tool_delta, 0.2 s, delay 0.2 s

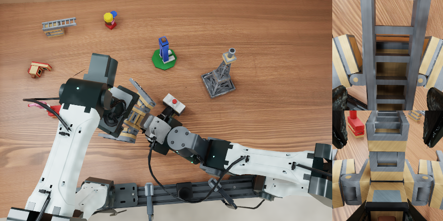R -64 738 193, -75 42 52, 48 -19 85, 31. L -117 698 212, 24 96 12, 47 -22 86, 67. Camera 883, -1 95 31, 100 1 0

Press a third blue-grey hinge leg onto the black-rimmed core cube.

R500500500500500500484 L502500498500501500501
